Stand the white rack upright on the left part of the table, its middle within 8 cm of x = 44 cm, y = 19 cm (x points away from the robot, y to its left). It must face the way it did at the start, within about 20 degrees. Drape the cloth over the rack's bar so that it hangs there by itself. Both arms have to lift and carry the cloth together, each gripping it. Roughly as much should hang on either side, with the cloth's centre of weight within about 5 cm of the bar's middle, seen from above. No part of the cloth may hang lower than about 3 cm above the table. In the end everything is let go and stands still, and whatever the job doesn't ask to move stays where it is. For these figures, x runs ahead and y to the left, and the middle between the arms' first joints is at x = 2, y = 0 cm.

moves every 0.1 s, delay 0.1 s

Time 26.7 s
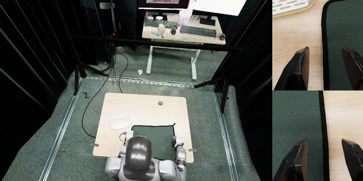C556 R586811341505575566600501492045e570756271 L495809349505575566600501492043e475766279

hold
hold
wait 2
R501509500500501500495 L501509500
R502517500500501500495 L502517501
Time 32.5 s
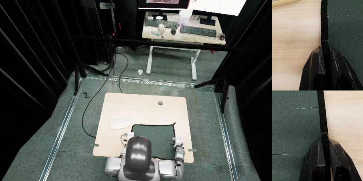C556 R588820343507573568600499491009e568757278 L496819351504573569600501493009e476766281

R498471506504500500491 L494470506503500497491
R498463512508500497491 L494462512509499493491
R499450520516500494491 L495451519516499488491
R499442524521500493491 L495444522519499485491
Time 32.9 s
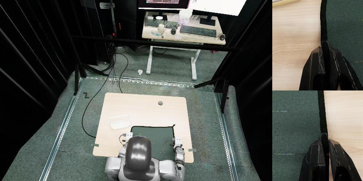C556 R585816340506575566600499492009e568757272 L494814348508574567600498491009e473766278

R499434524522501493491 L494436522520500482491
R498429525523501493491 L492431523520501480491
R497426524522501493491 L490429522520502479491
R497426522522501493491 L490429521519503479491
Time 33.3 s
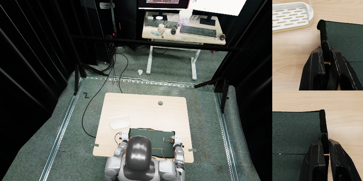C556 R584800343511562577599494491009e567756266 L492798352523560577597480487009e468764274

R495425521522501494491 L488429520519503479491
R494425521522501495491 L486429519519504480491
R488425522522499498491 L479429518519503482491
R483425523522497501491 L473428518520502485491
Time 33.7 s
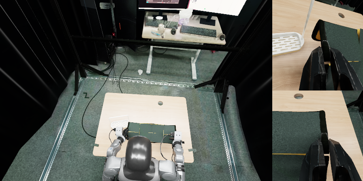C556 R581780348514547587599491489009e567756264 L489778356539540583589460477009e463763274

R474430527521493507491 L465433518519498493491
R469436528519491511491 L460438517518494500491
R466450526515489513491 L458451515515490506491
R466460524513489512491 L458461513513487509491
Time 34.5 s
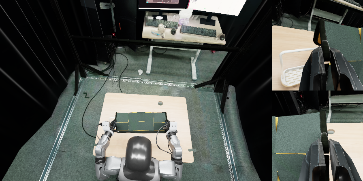C556 R560757363487527595598515509009e566758277 L468755363527523593593469480009e454760279

R469483520507491508491 L462481509507486512491
R466484521506491508491 L460483509507485513491
R469484519506492507491 L462483509507486512491
R469484520506493506491 L462483509506486513491
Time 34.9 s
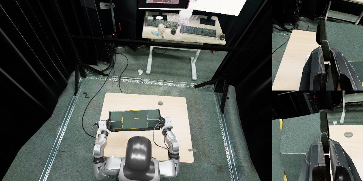C556 R550756368476525594596523518009e564759284 L459755364514525596598481491009e451759279

R467484521506493506491 L460482509506486513491e488492504
R468484521506494505491 L461481509506487513491e489493504
R468484520506494504491 L462482509507487512491
R467484521507494504491 L462483509506486512491
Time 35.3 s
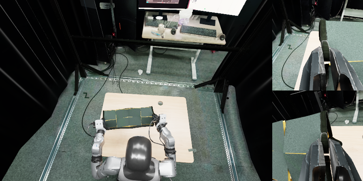C556 R537757375465524590591531528009e559759291 L446755366496527596600496505009e448757280

R467484521507494504491 L461481509507487512491
R478483516507497503491 L472479507507491509491
R482483513507499501491 L476479507507492508491
R484481513507500499491 L478478507508493507491
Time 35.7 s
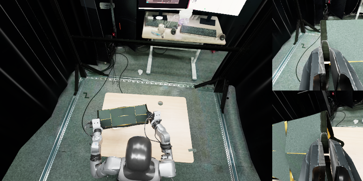C556 R527757379458523588588533533009e555758297 L437756367484528595599505516009e447756281

R483481513507501498491 L477479507508493507491
R485481512507501498491 L479478506508494507491
R488481511507501499491 L482477506508494506491
R490480510508500500491 L484476506508495506491
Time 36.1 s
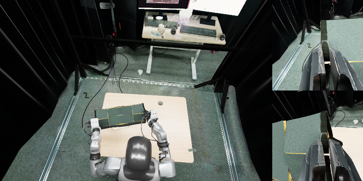C556 R522758382459524588589531533009e553757299 L432757368477528593597510521009e446756282

R491480509508500500491 L486477505508495505491
R491480509507501500491 L485477505508496506491
R491479509507501500491 L485476505508496505491
R492479508507501500491 L486475505508496505491
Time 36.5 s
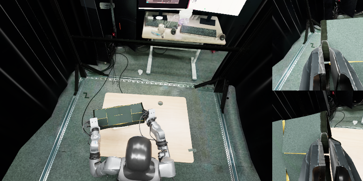C556 R520758384459524588590529533009e551757301 L430757369474528592596513523009e446756283

R495479507508501500491 L489476505508497504491
R497479506508500501491 L490476504508497504491
R498478506508500502491 L491476504508497504491
R498478505507500502491 L492475504509497504491
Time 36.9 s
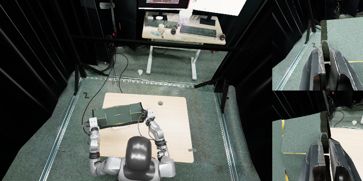C556 R518758384460525588590528533009e550756302 L428757369473528592596514524009e445755283

R499478505507501502491 L493475504509497504491
R499478505507501502491 L493475504509498504491
R500482504506501502491 L494480502507498503491
R500489503504500501491 L495487501504499502491
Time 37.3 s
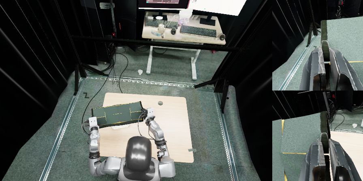C556 R518755385460521589590527534009e550756302 L428754370471523593595515526009e445755284

R501495501 L497493501
R501498501 L498497500
R500499500 L500499500
hold
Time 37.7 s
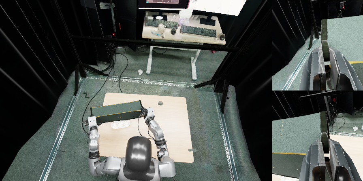C556 R518753385459518590590527535009e550756303 L427751370470520593595516527009e445755284

hold
hold
hold
hold
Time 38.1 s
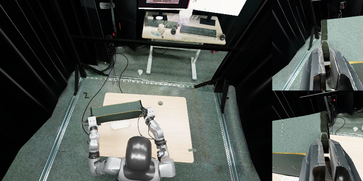C556 R517753385459518590590527535009e550756303 L427751370470520593595516527009e445755284

hold
hold
hold
R500508502493500499491 L500508502493499500491
R500516504486500497491 L500516503486498500491
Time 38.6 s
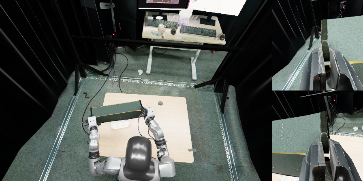C556 R517753385459519589590527535009e550755303 L427751370470521593595516527009e445754285

R500524504481501497491 L500524504481498500491
R500529503478500497491 L500530503478497500491
R500529502478500497491 L500530502477497502491
R501527502479500497491 L500529501478497503491
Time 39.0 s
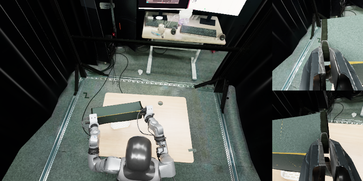C556 R517758387461534585591529530009e549753307 L426755372468535588594521526009e443752290

R501521500486500498492 L501523499484498502491
R500518499488500499492 L501520499486498503491
R500515500489500499492 L501517500487499505491
R499514501489500499492 L501516501487499505491
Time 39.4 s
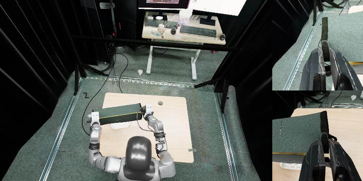C556 R517765388463552577592531524009e547749312 L427763373463551577592530524009e443750297

R499511499492500499492 L499512500491499504491
R499509499493500499492 L499511499492499503491
R499508500494499499492 L499510500492499504491
R499509501493499499492 L499510501491499504491
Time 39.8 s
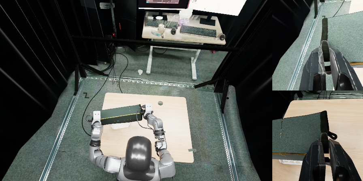C556 R517768388464560572593531521009e546746315 L427766373460558571591536521009e443749301

R499510501492500499492 L499511501491499505491
R500508501493500500492 L499510500492499504491
R501506500495500500492 L500506500495500503491e497494504
R501504499 L500503500e496495501
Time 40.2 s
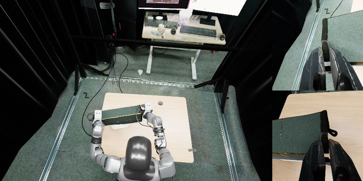C556 R517771388464565567593532518009e545743317 L426769373456562566589543519009e444748304

L502502501
L503503500
L502502500
L502502500
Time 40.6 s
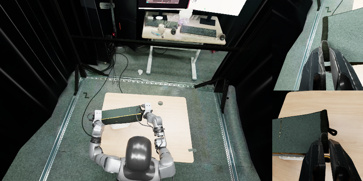C556 R517771388464566566593532518009e545743318 L426769373456562565588544518009e443746304

L502501501
hold
hold
hold
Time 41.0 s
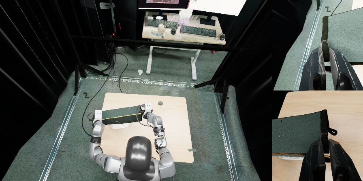C556 R517771388464566566593532518009e546743318 L426770373456563565588544517009e443746304

hold
R500499500500500500514 L500500500500500499514
R499499500500500500508 L500500500500500500508
R499500500500500500505 L500500500500500500505
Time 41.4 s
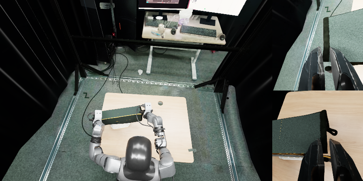C556 R517771388464566566593532518011e546743318 L426770373456562565588544517011e443746304

hold
R498500499
hold
hold
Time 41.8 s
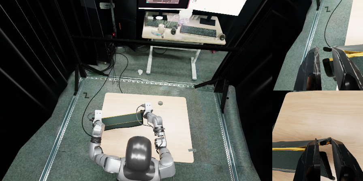C556 R518771388465567566593532518017e546743318 L427770373457563565588543517017e443746304

R501498499500500500516 L500498498500500500516
R503496498500500500516 L500496496500500500516
R513487494500500500523 L498485485500500500523
R523480491500500500515 L495476475500500500515
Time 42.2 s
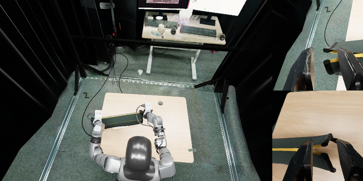C556 R518770387464566566593532518034e546743318 L427769372457563565588543517035e442746303

R530475488500500500522 L494468468500500500522
R529474487499500500515 L493466467501500500515
R519484490499500500508 L499478479500501499508
R509493495 L504490492
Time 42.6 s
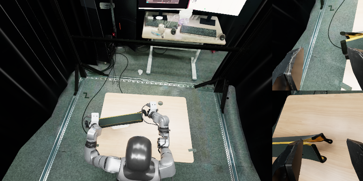C556 R526762384464566566593532519059e550742318 L424759362455562564588545518059e438743299

R502498499 L503498499
R503500500 L498500499
R502500500 L498500499
R502500500 L498500499
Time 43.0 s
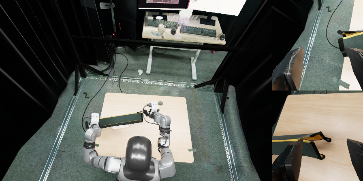C556 R527761383464566566593532519059e551742318 L425758361457562565589543517059e437742298

L499501499
hold
hold
hold
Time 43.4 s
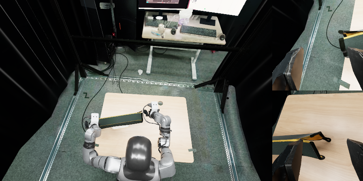C556 R528760383464566566593532518059e551742318 L425758361457563565589543517059e437742298

hold
hold
hold
hold
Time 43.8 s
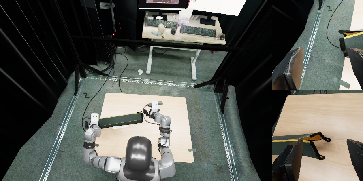C556 R528760383464566566593532518059e551742318 L425758361457563565588543517059e437742298

hold
hold
hold
hold
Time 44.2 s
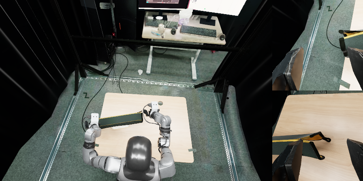C556 R528760383464566566593532518059e551742318 L425758361457563565588543517059e437742297

hold
hold
hold
hold
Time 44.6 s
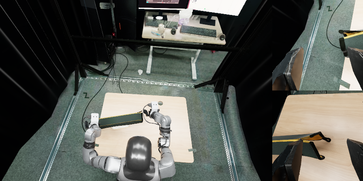C556 R528760383464566566593532518059e551742318 L425758361457563565588543517059e437742297

done
